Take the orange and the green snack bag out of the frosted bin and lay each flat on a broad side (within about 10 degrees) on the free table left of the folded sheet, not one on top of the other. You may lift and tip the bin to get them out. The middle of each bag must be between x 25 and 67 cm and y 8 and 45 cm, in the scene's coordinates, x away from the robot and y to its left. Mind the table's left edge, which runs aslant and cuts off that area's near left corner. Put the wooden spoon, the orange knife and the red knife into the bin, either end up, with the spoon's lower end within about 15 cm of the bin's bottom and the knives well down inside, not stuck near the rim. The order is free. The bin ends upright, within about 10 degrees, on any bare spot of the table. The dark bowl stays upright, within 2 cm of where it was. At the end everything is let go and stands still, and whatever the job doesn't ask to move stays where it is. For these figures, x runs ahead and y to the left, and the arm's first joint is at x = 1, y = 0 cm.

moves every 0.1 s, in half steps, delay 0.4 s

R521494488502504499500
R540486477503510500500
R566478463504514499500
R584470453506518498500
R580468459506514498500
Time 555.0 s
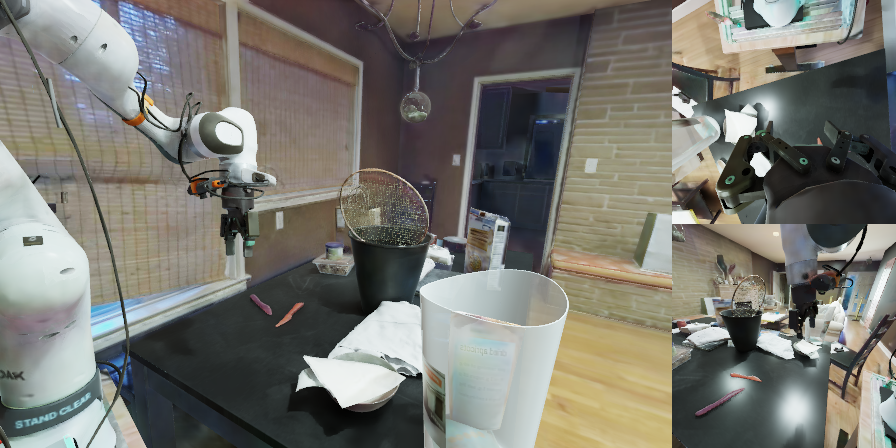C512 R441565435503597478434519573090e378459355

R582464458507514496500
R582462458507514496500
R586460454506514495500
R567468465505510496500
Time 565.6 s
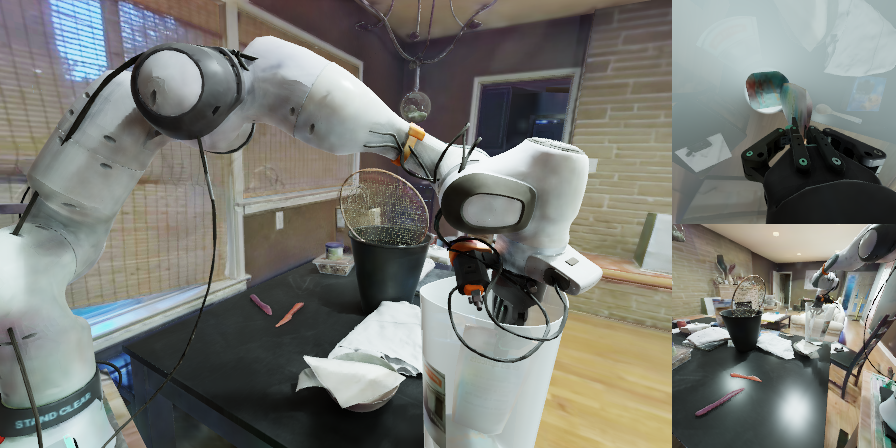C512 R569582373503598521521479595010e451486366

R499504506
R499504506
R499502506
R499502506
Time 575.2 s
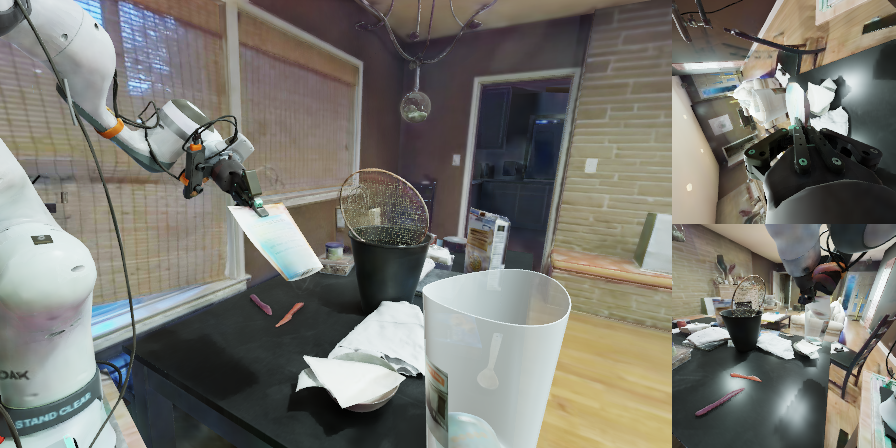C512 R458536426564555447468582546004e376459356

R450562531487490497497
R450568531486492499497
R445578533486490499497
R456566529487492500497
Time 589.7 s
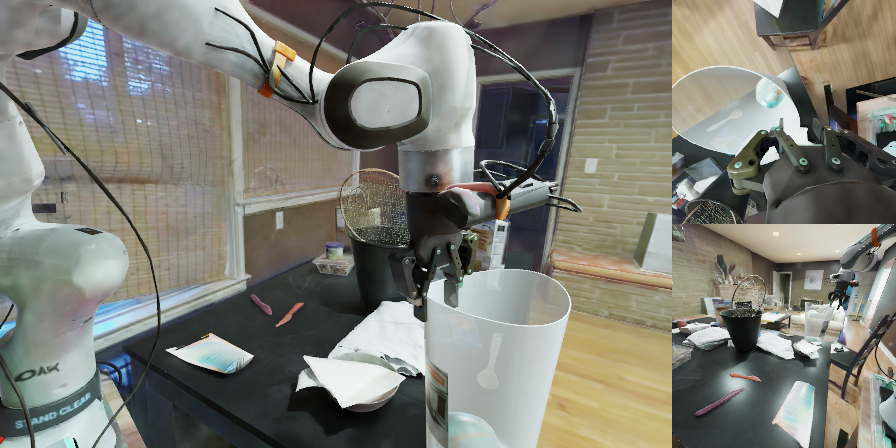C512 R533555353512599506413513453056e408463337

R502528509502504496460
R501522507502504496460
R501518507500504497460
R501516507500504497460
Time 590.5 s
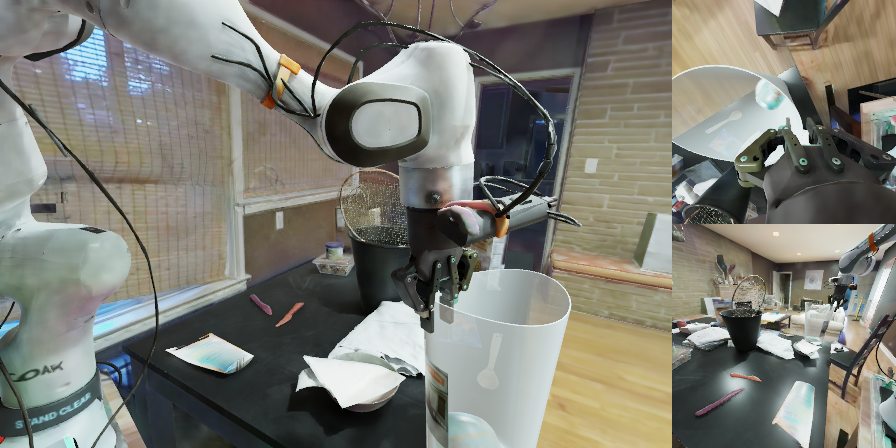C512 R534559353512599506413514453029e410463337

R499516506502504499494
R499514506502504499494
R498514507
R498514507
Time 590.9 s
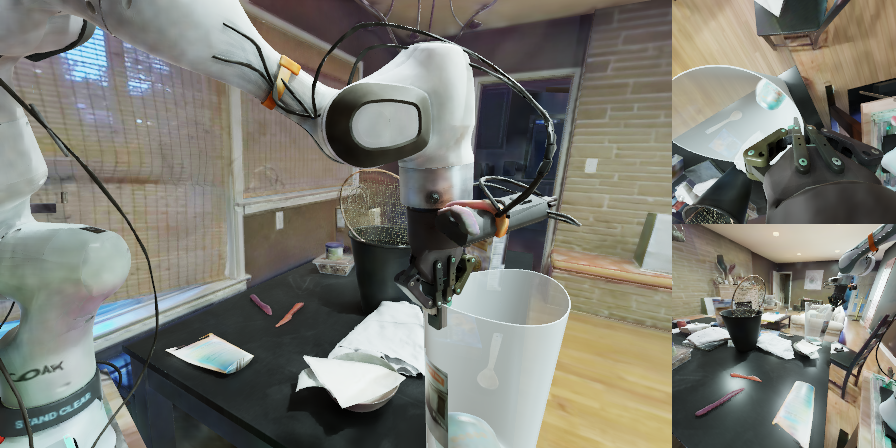C512 R534559353512599506413514453006e410463338

R498516507
R498516507
R498516507
R498516507
R498516507
R498514507
R498514507
R497514505
R497514505
R497514505
R497514505
R497514505
R497514505
R497514505
R497514505
R495486504502506499494
R495458504502510499494
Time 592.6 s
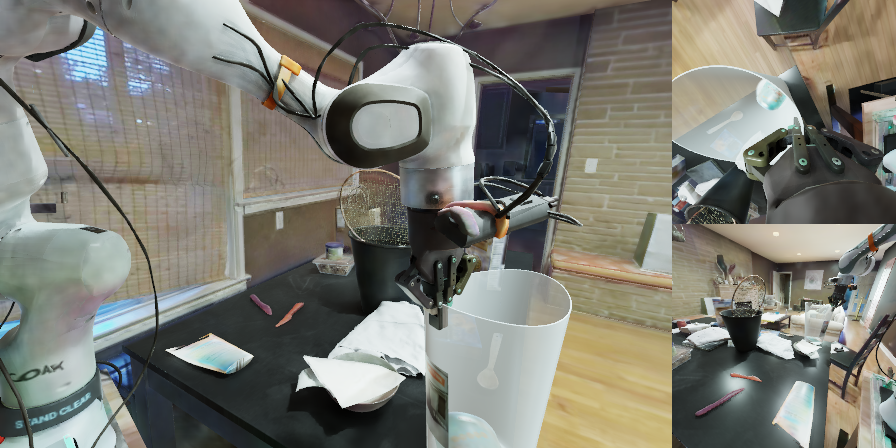C512 R534559353513599507412514454006e410463338

R495414504500516500494
R500370500500520500494
R498344510500524500494
R494334521501528502494
R479360541501528504494
R468386555502528509494
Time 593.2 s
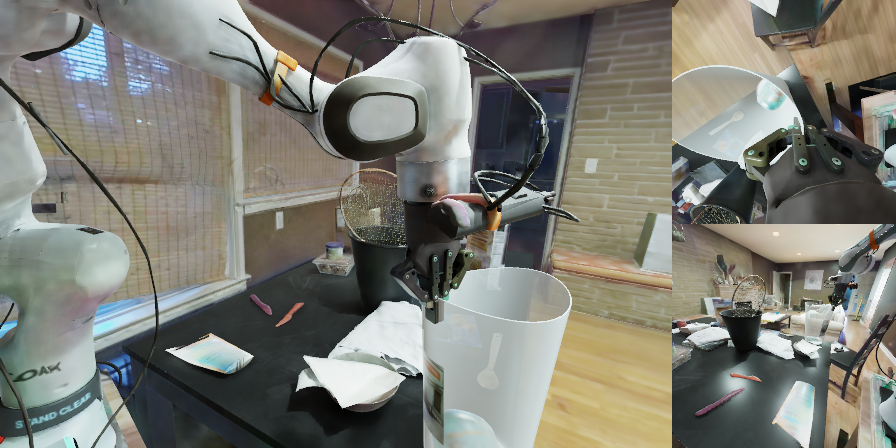C512 R533556354512599506410513458006e409463338

R460410562503528510494
R454426567503528510494
R454434567502528512494
R453436568502528512494
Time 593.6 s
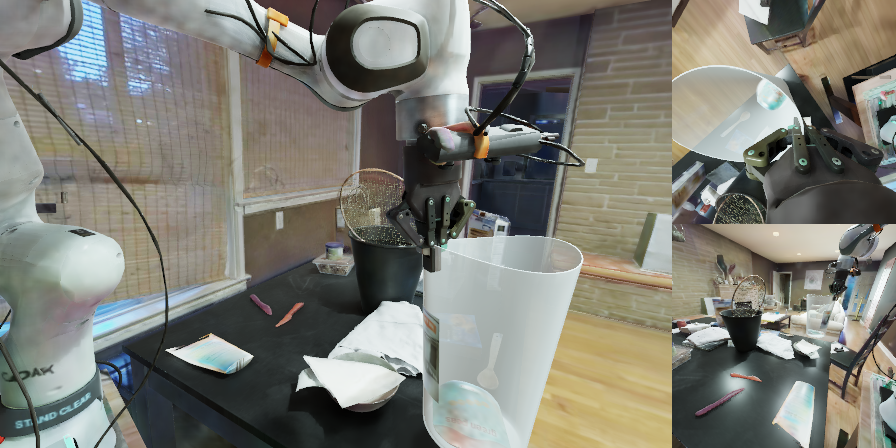C512 R531538359510599503405510470006e406462340

R464442551502522509494
R464442551502522509494
R463442552501524510494
R458440562499526511494
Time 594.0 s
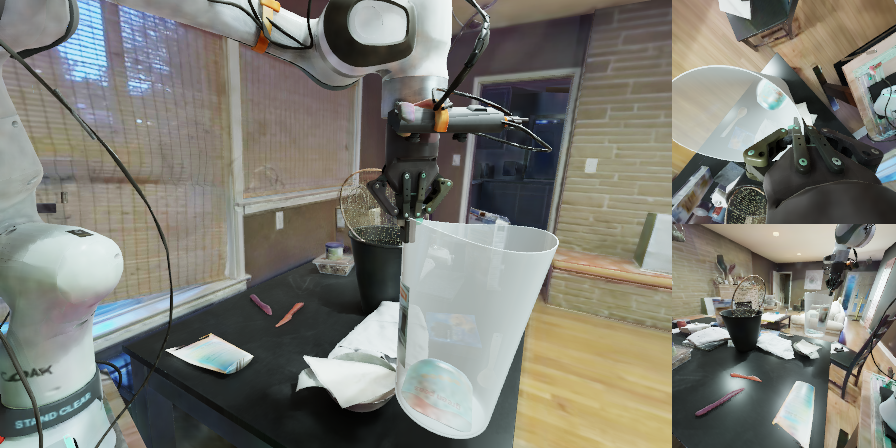C512 R524532371502600503402503483006e405461342

R467444551499522508494
R467442554499522508494
R465442558498522510494
R460440565499526511494
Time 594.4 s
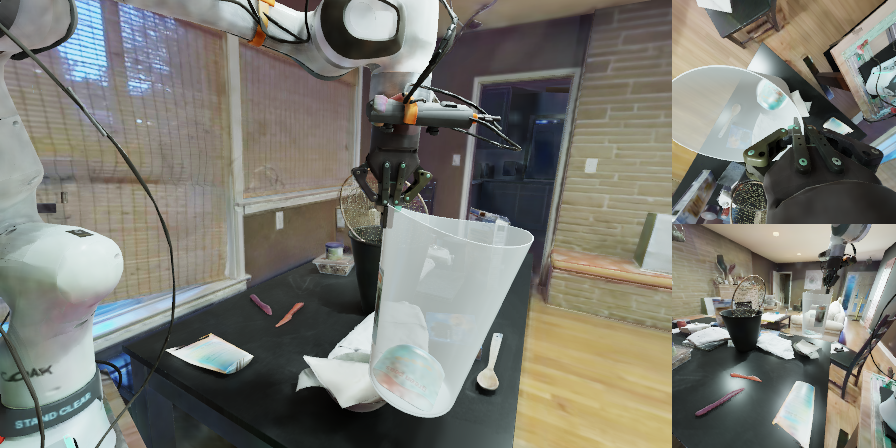C512 R516528382495600504400495495006e405461345

R467442554498520510494
R467442557498522510494
R464442559499522511494
R458438569499526511494
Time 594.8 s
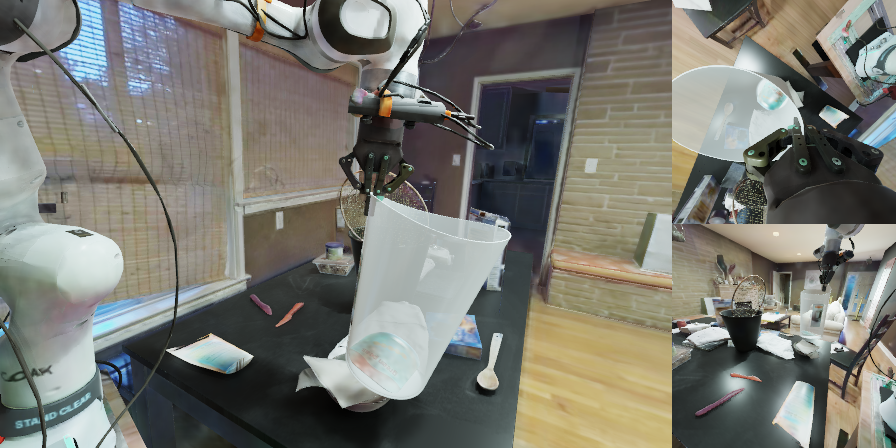C512 R511526391490599505401490504006e405460348

R465442558499520508494
R464444559499520508494
R460446562499522511494
R454444567500524513494
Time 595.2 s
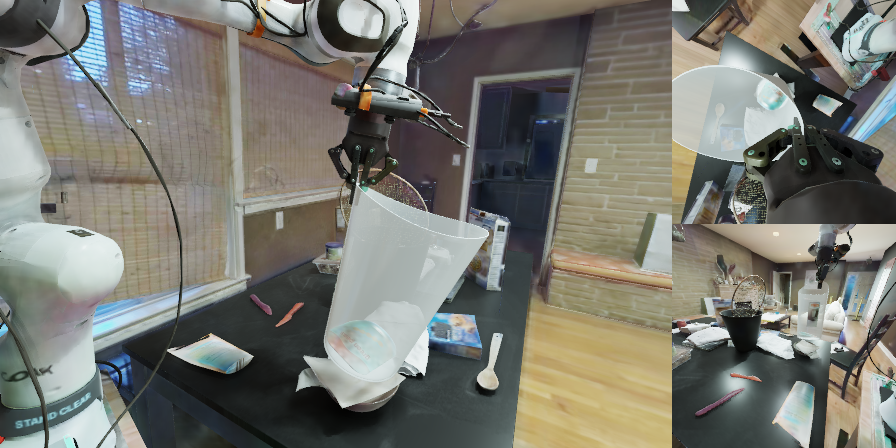C512 R505522401483598506403483514006e406460352

R462448555501520510494
R461452559501520510494
R458456562503522510494
R448458569506524513494
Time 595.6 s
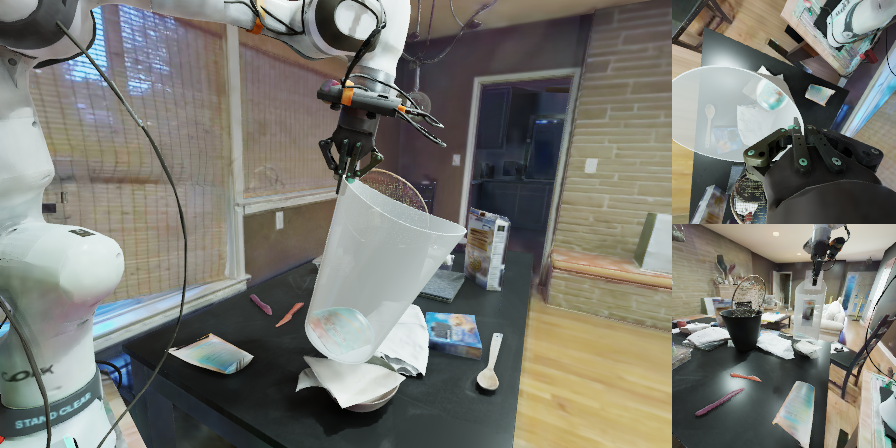C512 R499519411478597509406476524006e406460355

R457460554506518510494
R454466557507518512494
R451472560507520512494
R443476569512522514494
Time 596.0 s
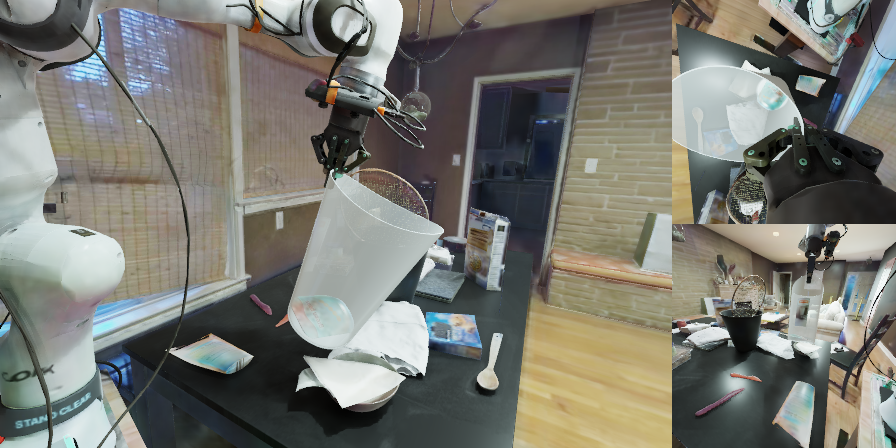C512 R493517422473595512411470534006e406459358

R451478557509518511494
R449480561512520511494
R447480565513522510494
R441478573517524511494
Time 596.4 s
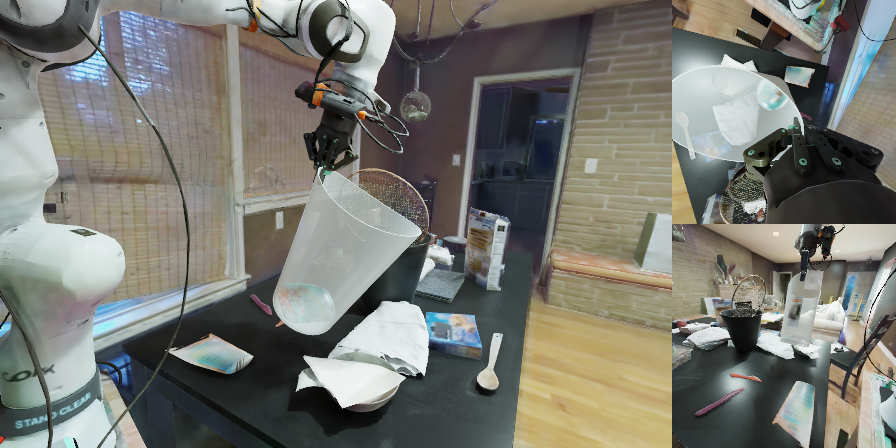C512 R487516432468593518417463541006e406459360

R445476559516518510494
R439472559516518510494
R438472560517520511494
R433470569519524513494
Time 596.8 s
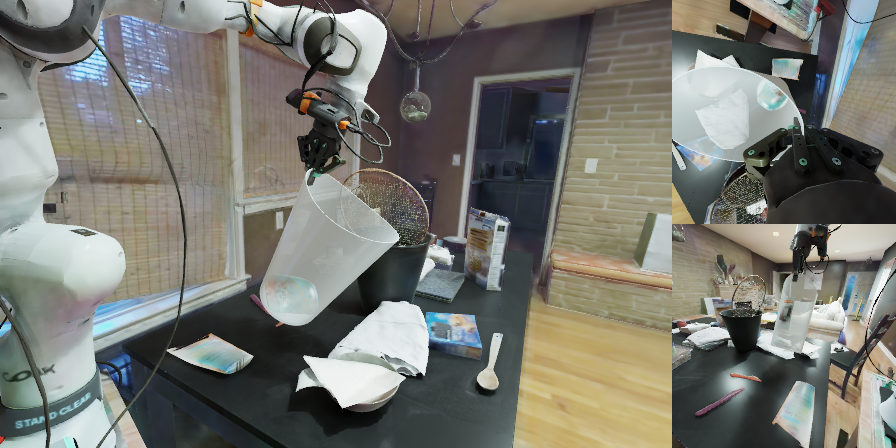C512 R481518442464590524423457548006e406459360

R438470557517520511494
R437470558516520513494
R436470561516520513494
R433468569519522513494
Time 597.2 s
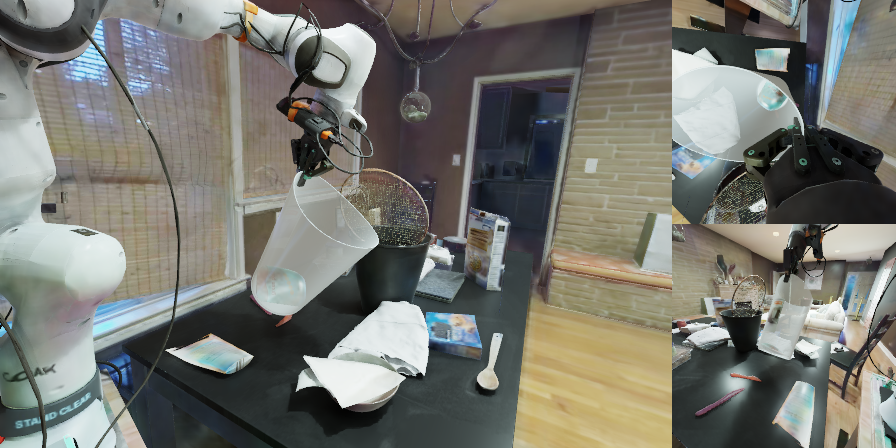C512 R474519453462587532431450553006e405459359

R440468556516518510494
R438468557517518511494
R435468560517520511494
R432468568520522515494
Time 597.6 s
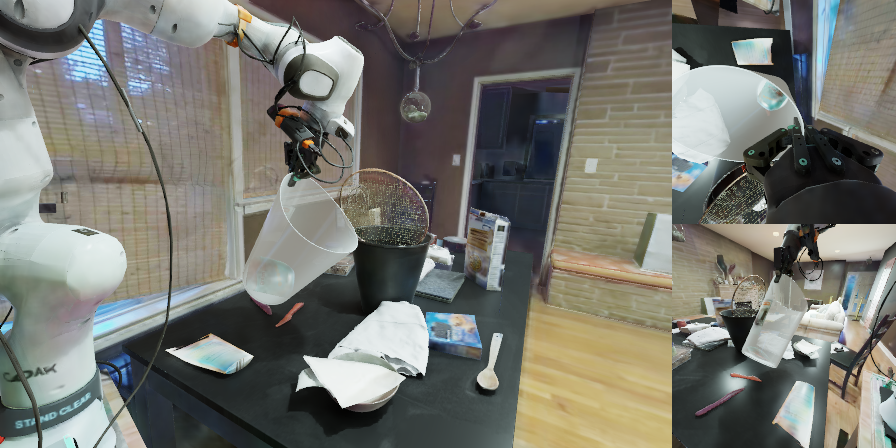C512 R467520464460583540440444557006e404459358

R438466554516518513494e480498470
R438470554517516511494e480498473
R440474556519516510494
R439480561520518512494
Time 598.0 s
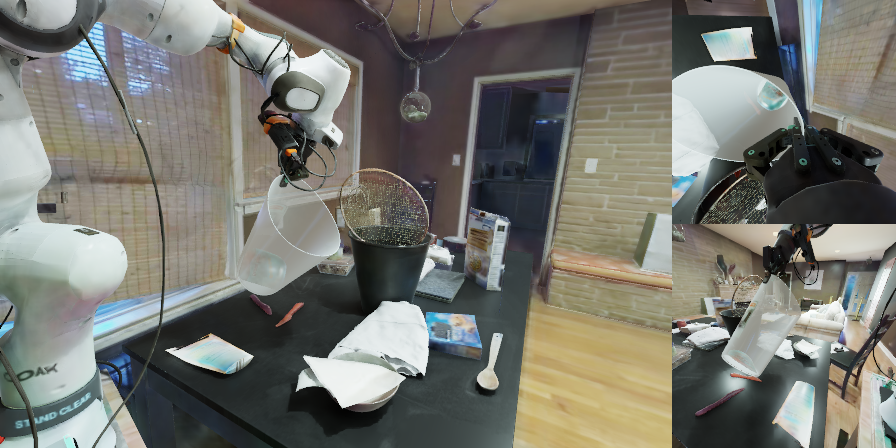C512 R461522474460578548449438559006e403459357

R448478546518514509494
R446482548518512509494
R444486552521512509494
R440490563523512509494
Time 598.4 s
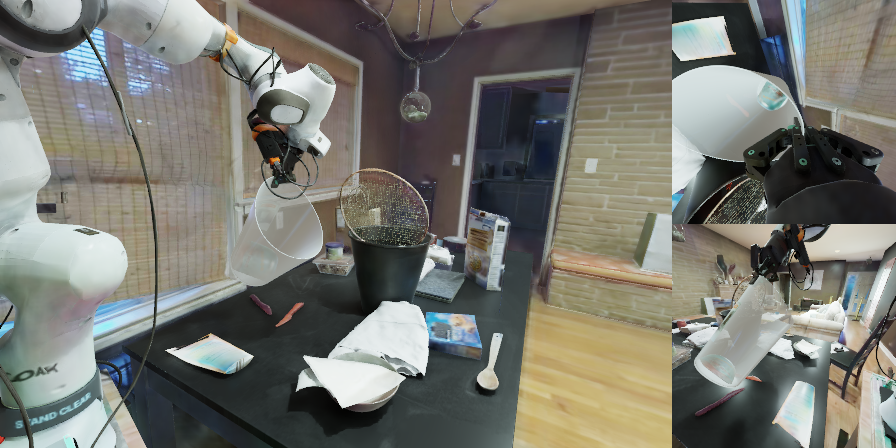C512 R453524485460573556458431559006e401459358

R447488552521508506494
R447492555521506503494
R448494559523506502494
R444496567525508502494
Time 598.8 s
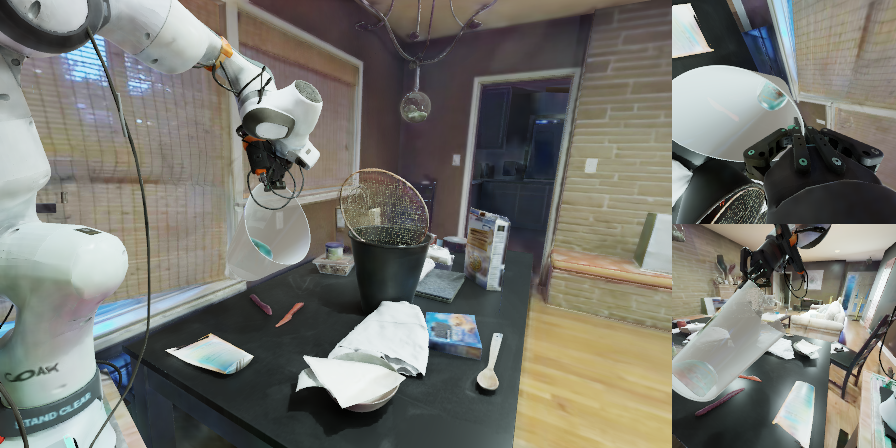C512 R447527493461567563466426558006e400458359

R454492557521506500494
R452494558521504500494
R452494564523506502494
R448494572527506504494
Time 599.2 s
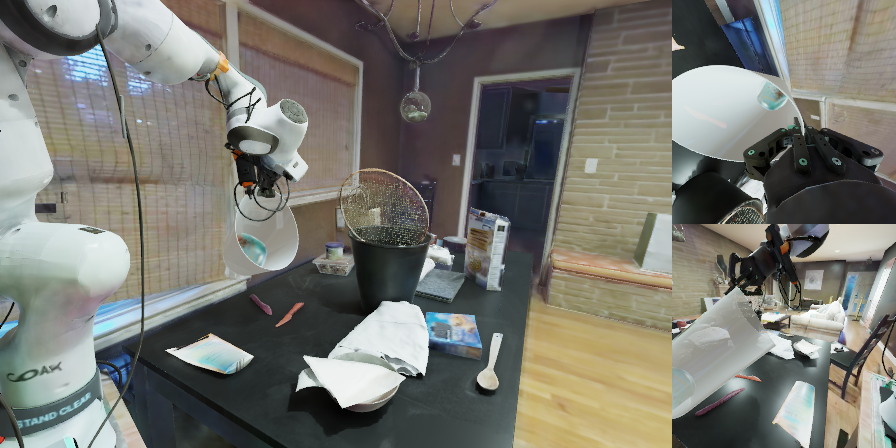C512 R439532502463561570473420554006e400458361

R455488561523504502494
R452490564521504500494
R451488570523506502494
R447486581527506504494
